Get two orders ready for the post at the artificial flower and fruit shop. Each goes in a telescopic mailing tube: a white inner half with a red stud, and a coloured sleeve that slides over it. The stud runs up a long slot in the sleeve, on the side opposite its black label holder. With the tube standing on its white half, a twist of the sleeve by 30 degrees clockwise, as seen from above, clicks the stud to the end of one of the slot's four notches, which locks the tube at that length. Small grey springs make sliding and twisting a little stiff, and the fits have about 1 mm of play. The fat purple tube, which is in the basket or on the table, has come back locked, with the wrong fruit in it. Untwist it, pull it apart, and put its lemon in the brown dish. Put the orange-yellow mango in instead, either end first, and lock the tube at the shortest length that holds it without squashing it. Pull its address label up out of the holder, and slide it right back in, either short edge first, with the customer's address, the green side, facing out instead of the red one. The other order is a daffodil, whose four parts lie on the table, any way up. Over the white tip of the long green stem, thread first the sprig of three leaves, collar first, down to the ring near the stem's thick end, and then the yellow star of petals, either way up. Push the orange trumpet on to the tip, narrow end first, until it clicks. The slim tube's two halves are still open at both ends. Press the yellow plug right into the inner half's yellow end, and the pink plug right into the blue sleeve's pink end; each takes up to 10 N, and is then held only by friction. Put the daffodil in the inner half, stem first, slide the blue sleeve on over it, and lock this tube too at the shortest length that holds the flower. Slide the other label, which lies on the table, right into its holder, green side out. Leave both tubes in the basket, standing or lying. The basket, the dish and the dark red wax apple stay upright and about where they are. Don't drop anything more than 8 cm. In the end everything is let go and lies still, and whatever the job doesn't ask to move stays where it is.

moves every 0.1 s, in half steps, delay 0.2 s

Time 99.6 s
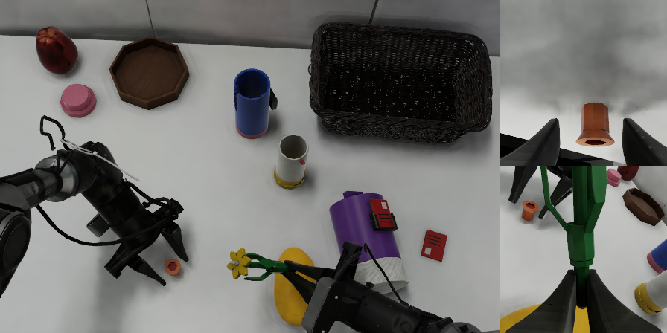C565 R509712306425538554536455582009 L466735310546579460565501576043

L502502498500498500474
L500500498500498500474
L500500498500500500487
L500500500500500500493
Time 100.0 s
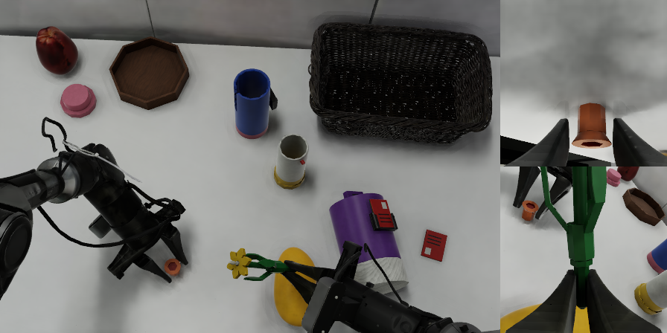C565 R509712306425538554536455582009 L467736310547579460564501576024

L500500500500500500493
L500500500500500500493
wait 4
R491486511502496506491 L500474500
R480472520505492510491 L500450500
R465446537507482515491 L500420498504496498490
R456426550510476519491 L500402496508492495490
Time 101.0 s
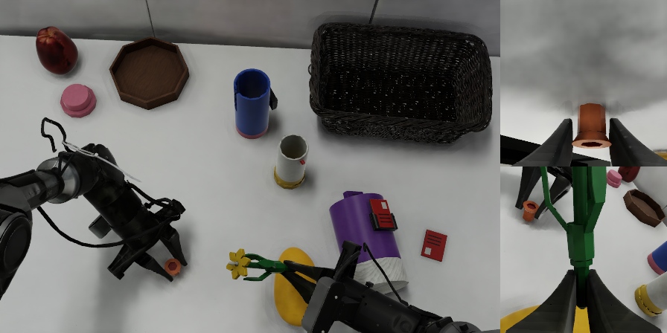C565 R508711307423537553534454582009 L467734310547579461564500577024

R460416555511470517491 L503380492513482489490
R468416555513466511491 L505368488517474483490
R484434547510470503491 L509376487514472479490
R495450537508476497491 L511390491514472479490
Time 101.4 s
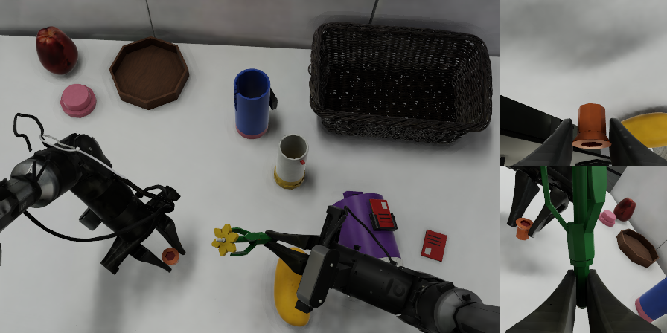C565 R500698316413524542526451583009 L469716310553580472558489581024

R501460532506482496491 L511400491512474479490
R504470526504488496491 L511404493512476479490
R508478521502490496491 L514404495512478477490
R507484517502494496491 L514406495512478477490
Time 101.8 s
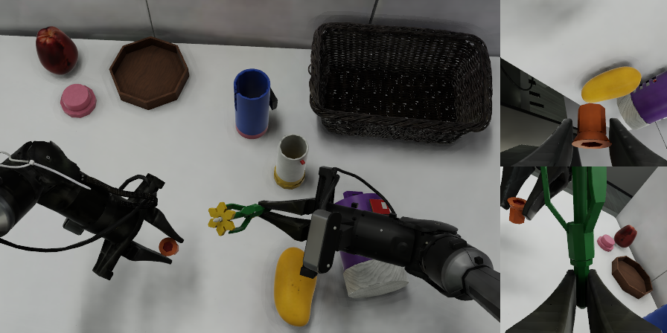C565 R500690322408524532514446583009 L471699309565575488544475586024

R505488514 L515406493512478475490
R503492508 L517406491510480475490
R503494508 L519406492512480473490
R503496508 L512436497506486481490
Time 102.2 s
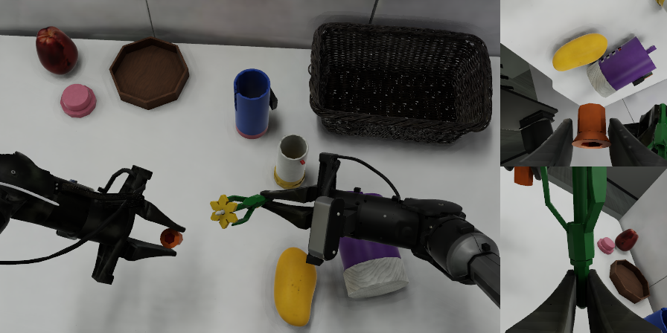C565 R500689323408526529510445583009 L474684307575566501531463588024

R503494508 L514436499506486479490
R503494508 L518428497508486477490
R502496506 L522420494508486475490
R502498504 L516442497506490481490
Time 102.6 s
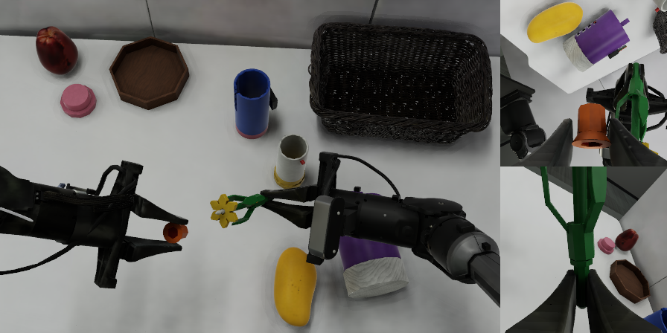C565 R500689324408526529511445583009 L476673306582557510520456588024

L516450497504492482490
L516452497505494484490
L516456497503494484490
L516460499503496484490
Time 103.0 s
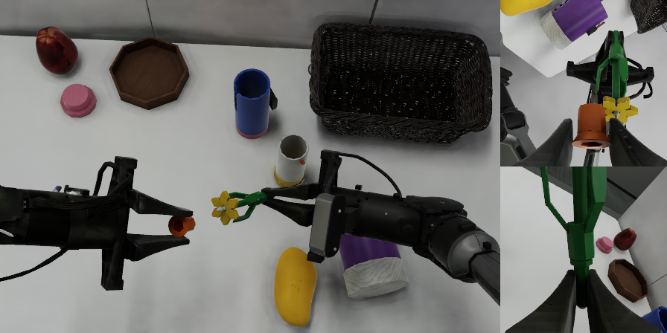C565 R501689324408526529511445583009 L479665305587548515511452587024

L514464501503496486490
L514468501503496488490
L510474501503496490490
L512480503501496490490
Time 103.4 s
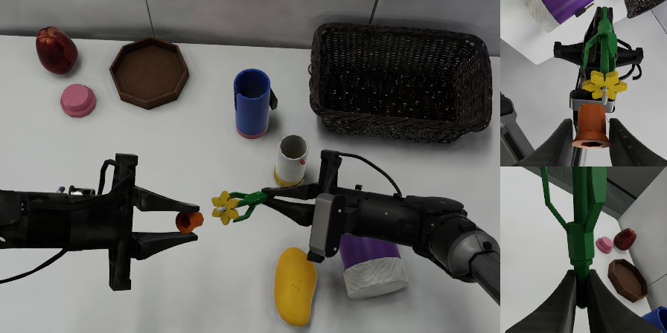C565 R501689324408526529511445583009 L482661305589542517506451587024

L512486505501498490490
L515488507503498492490
L515490509503500494490
L511494507
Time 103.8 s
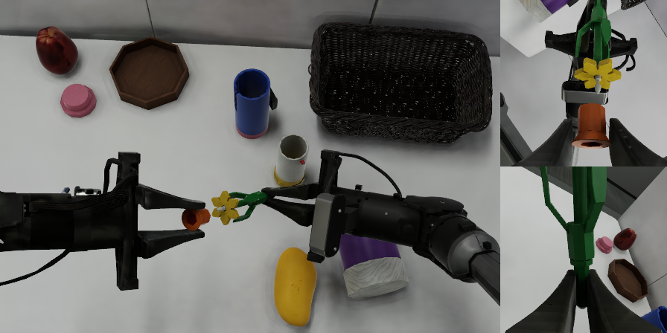C565 R501689324408526529511445583009 L484659305591537518503451587024

L504496506
L502494504
L502494504
L502494504
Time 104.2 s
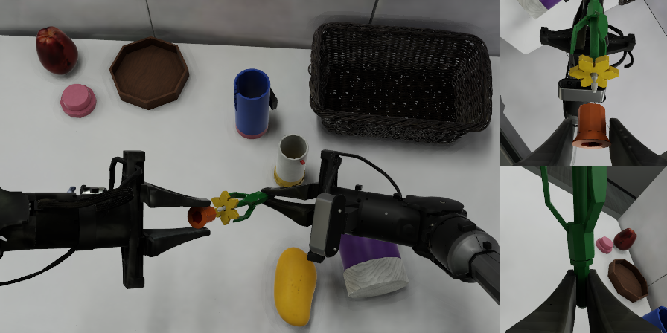C565 R501689324408526529511445583009 L485659306591536518502451587024

L502494504
L502494504
L500496504
L500494502
L500496502
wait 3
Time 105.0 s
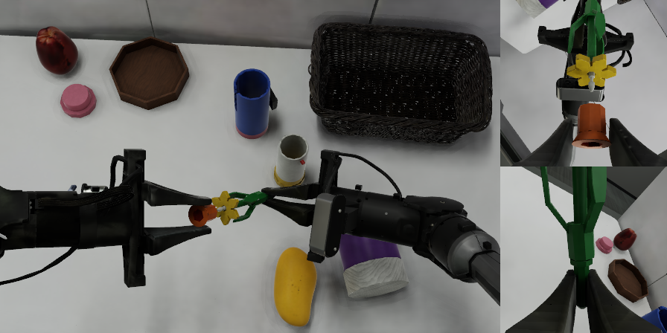C565 R501689324408526529511445583009 L485659306592536518502450587024

hold
L502504502
L504510506502500498490
L506512505
L504510502
L502510498
L502510496
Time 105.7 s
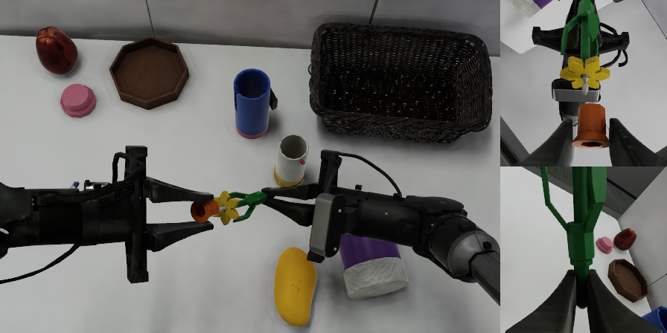C565 R501689324408526529511445583009 L486659308592534519501448586024

L501510494
L501510494
L500508496
hold
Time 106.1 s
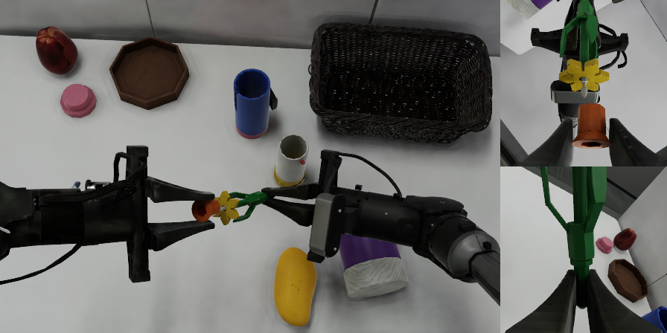C565 R501689324408526529511445583009 L486659307592534519501449586024

hold
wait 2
L502500500498498502490
L504502500
L504506502
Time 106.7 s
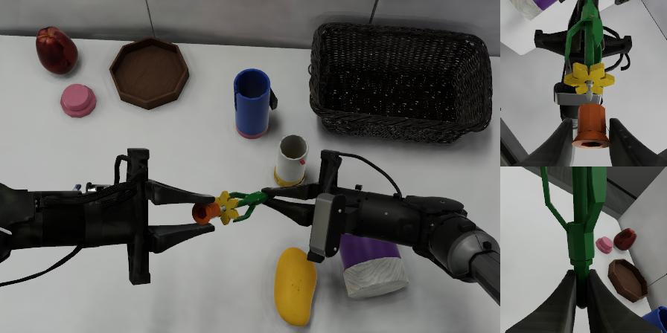C565 R501689324408526529511445583009 L486660307592535519501449586024

L504508504
L504510504
L504510506
L506510505
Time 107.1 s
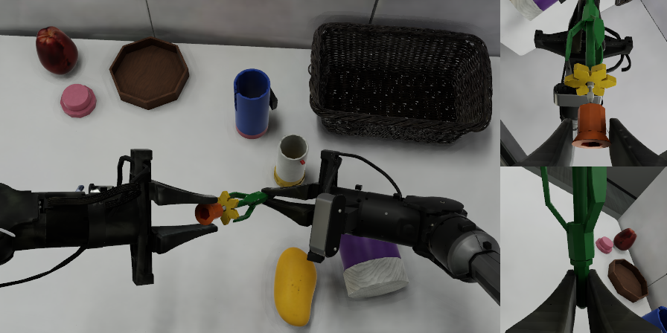C565 R501689324408526529511445583009 L487661307591535520501450587024

L507510507
L509512507
L509514507
R496494496500498502491 L503516510500498504490
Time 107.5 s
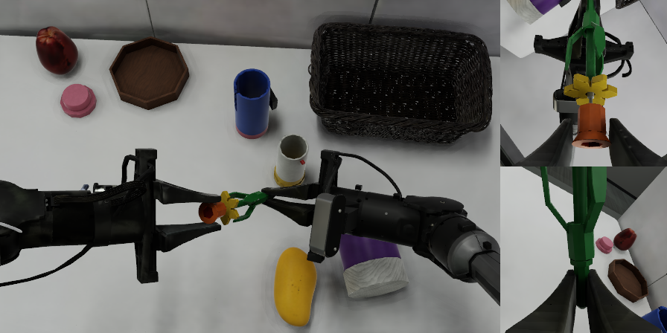C565 R501689324408526529511445583009 L488663308591536519501450587024

R491486491500496504491 L499522512499498506490
R489480489502494506491 L497520510499498506490
R487476485503492508491 L499518506
R489476487503492508491 L498516504
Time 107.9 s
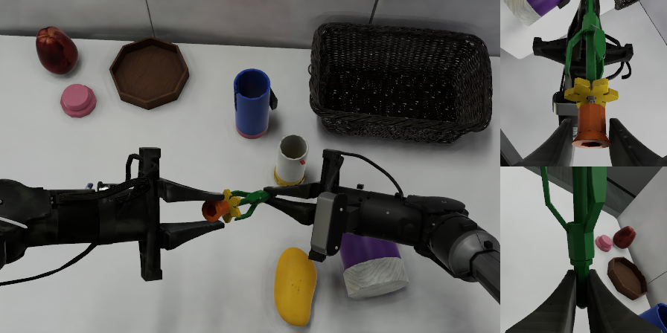C565 R501689325408526530511446583009 L488664309591536520501450587024

R489478487502494506491 L496514504
R491480491502494506491 L497514506
R493482493502496504491 L495512506
R493482493502496504491 L495512506
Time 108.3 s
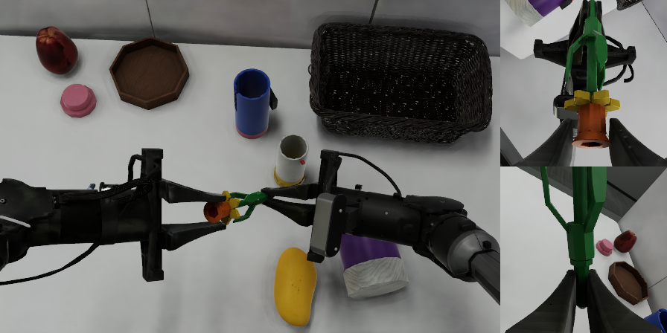C565 R500688324407525528511446583009 L489664309591536519501450587024

R496488494500498502491 L496508504
R498492498 L498504502500500502490
R502498502500500500491 L500500500
R504502504500502498491 L500496498500500498490
R504502504 L500496498
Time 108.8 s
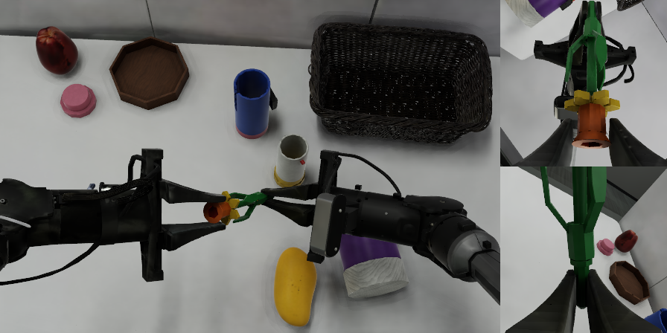C565 R500688324408526528511446583009 L488664309591536520501450587024

R502502504
hold
hold
R502502504
R502502504
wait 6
R500500500500500498518
R502500500500500498518
R502502500500502500512
R502504498 L500494500
R502504496 L500494500
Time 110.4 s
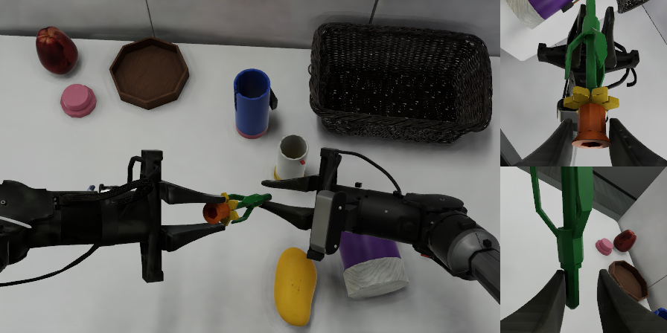C565 R500688324408525529511446584025 L488665309591537519501451587024

R502504498 L500494500
R525498492 L502494500
R551492486 L502494500
R561488481 L510470499
R556488475 L518446501
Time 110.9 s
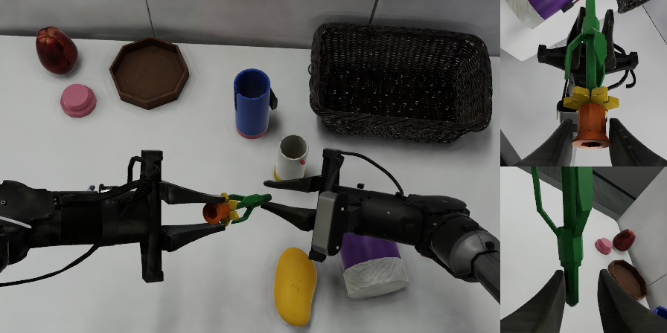C565 R504687324408525530512445583025 L488665309591537519501451587024

R532496479 L522436498
R515500485 L522440494
R496494500497500506500 L514466495
R487486511495506512500 L508484495
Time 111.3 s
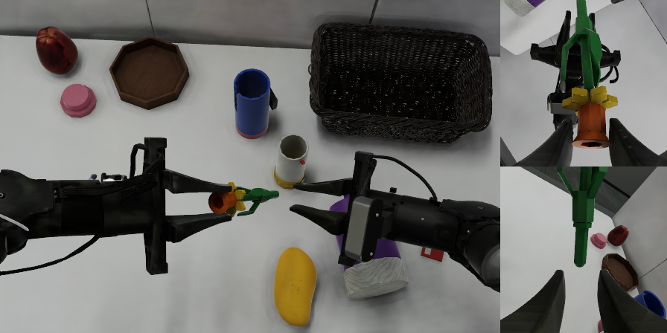C565 R511685322408525530512444582025 L491656309591535519501450587024

R483484517494510519500 L504496498
R484486519492512521500
R485494515492512519500
R489498511489512517500
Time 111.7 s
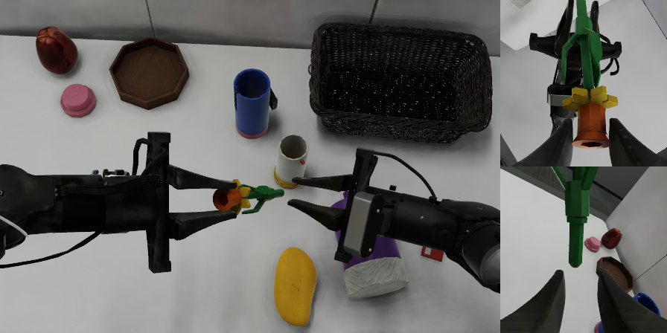C565 R509682325408519535521447582025 L492654309591536519501451587024

R491502507489510515500
R492506505489510515500
R492510503489510515505
R492510501489510515505
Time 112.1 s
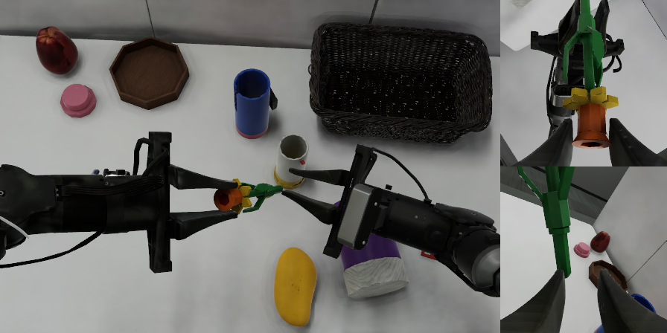C565 R508681326410513541531453583025 L492654309591536519501450587024

R494510500487510513505
R494510499487512513500
R494516497483516517507
R494520495480520520506
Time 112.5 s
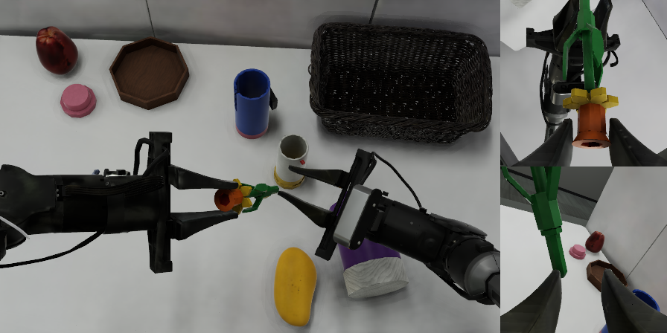C565 R507682326412509546539460583031 L492654309591536519501450587024

R494522495480522520508
R494522497480524520506
R496524498481524518507
R496524500483522515505
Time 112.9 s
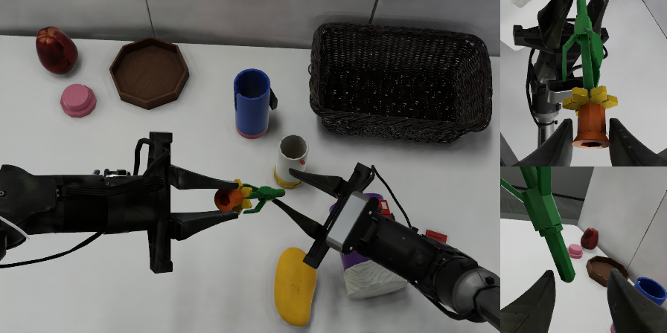C565 R506684325417506556553474581041 L492654309591536519501450587024

R496526504485522511507
R494526504487524509505
R495528508487528509507
R495532512487530507506
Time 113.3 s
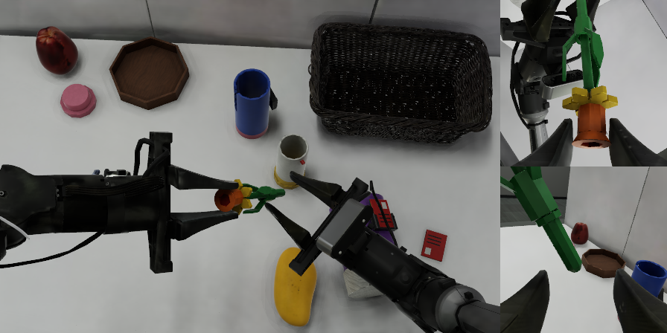C565 R505687326425505566565485575049 L492654309591536519501450587024

R498538520488536505510
R496542524488542503507
R498546528488546501509
R499544532490548499507
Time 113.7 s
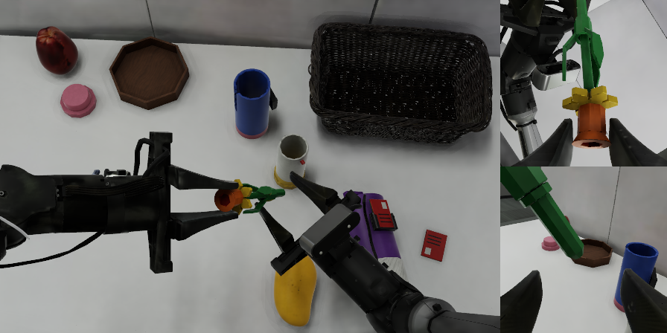C565 R504693328439509579578492562061 L492654309591536519501450587024

R499540536492550499506
R501542534492550499500
R502544530490548499500
R506548526488548499500
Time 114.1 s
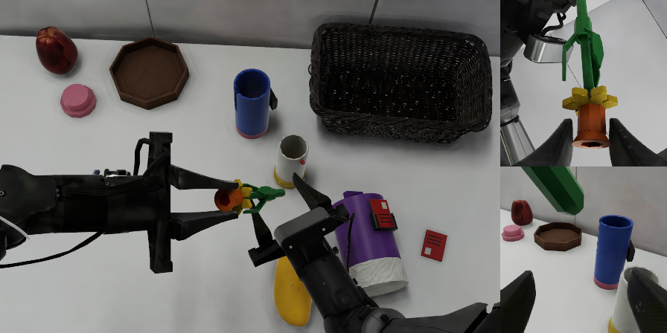C565 R504700333463515592592495538069 L492654309591536519501450587024

R508552521486546499500
R510558519484546499500
R511560515484542499500
R511562513482538501500
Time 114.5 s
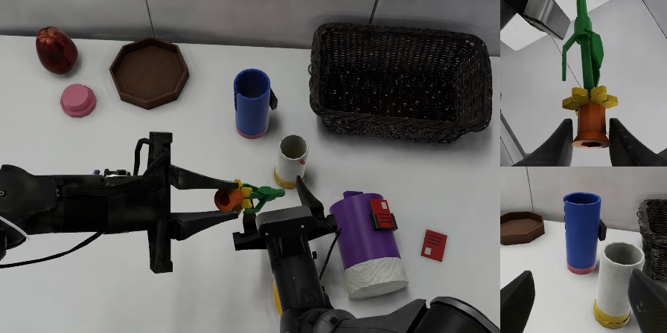C565 R506708337489521597599497512069 L492654309591536519501450587024

R511560511482534501500
R511558511484532501500
R511552511486528501500
R511548511488524503500
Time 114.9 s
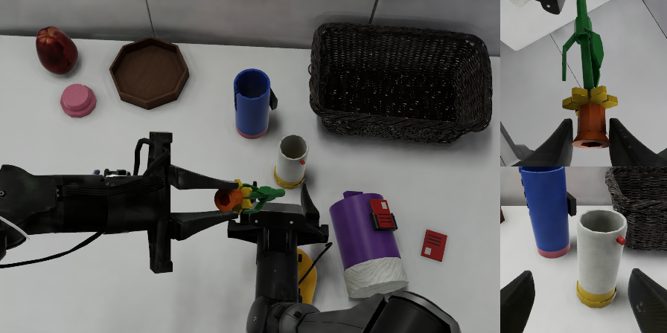C565 R508717339510530595599499490069 L492654309591536519501450587024

R505534508490514501500
R505530508492510501500
R505526510494510500500
R507526511494510500500
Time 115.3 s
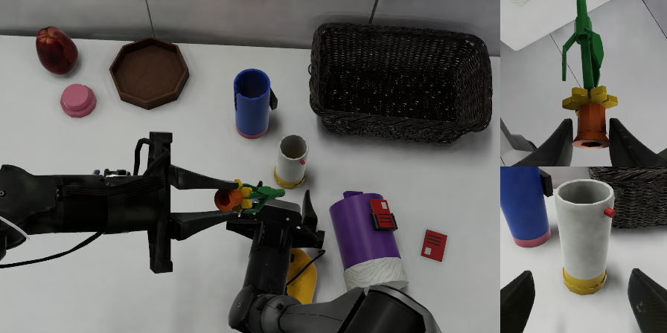C565 R510722340520535592598500479069 L492654309591536519501450587024

R505520510494506500500
R505518510496504500500
R503518512496504500500
R505520514
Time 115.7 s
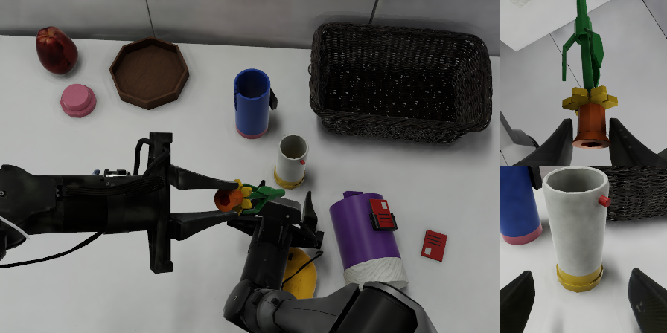C565 R511724341524537590597501474069 L492654309591536519501450587024

R505520516496504500500
R503518514
R501514510
R498510504
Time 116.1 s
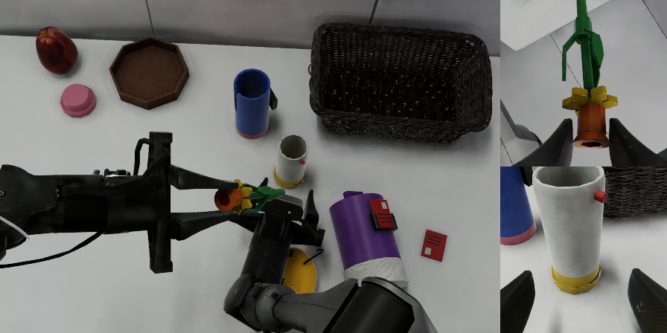C565 R512726343526538589596501472069 L492654309591536519501450587024

R498508502
R498508502
R498508502
R498506502
R498504502
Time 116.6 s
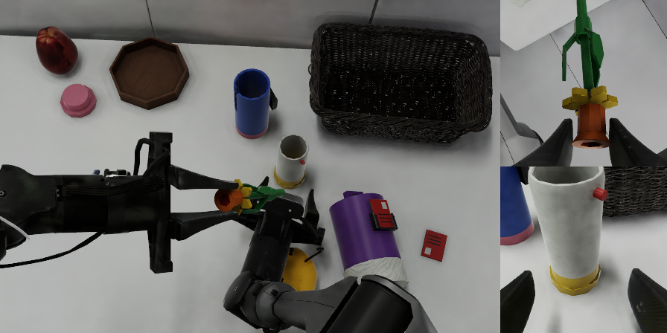C565 R512727343526538589596501471069 L492654309591536519501450587024

hold
hold
hold
hold
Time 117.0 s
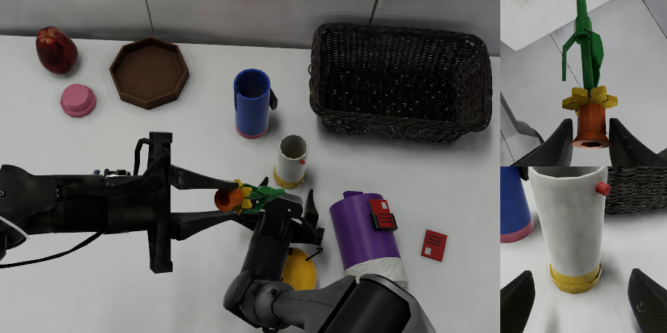C565 R512728343526539588596500472069 L492654309591536519501450587024

R499504516
R500510530
R501512538
R499510536
R499508532502500500500
R498506526
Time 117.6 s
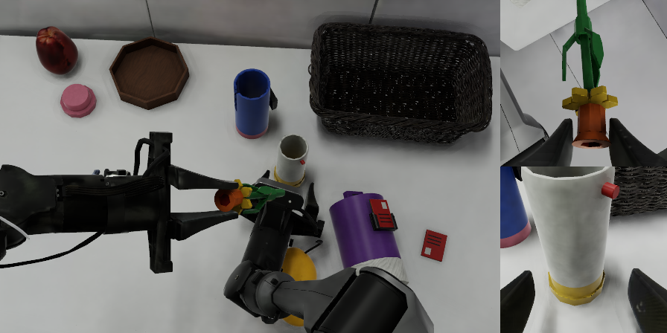C565 R513730348527539588595501470069 L492654309591536519501450587024

R500504520
R501504518
R501502514
R501502514
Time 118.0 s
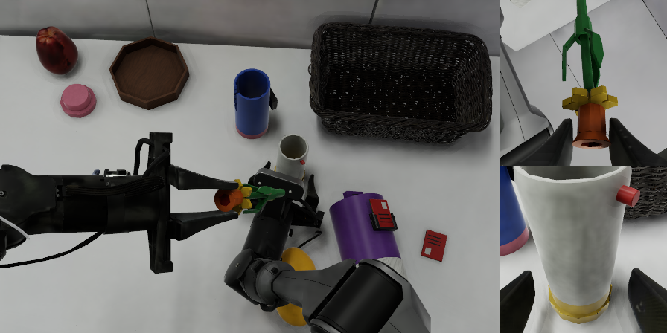C565 R513731352528539588595501469069 L492654309591536519501450587024

R501502514
R499502512
R499500508
R496498504
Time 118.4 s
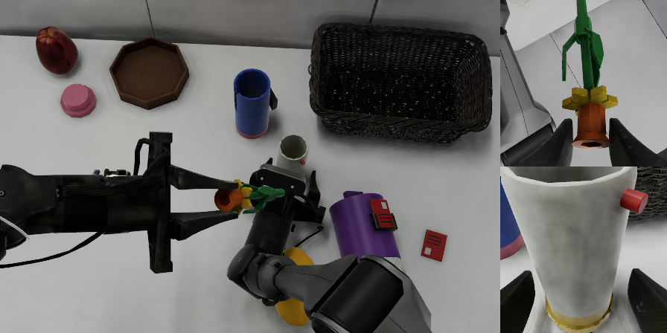C565 R514732354528539588595501469069 L492654309591536519501450587024

R496498502
R496496502
R496496502
R496498502
R498498502500498498468
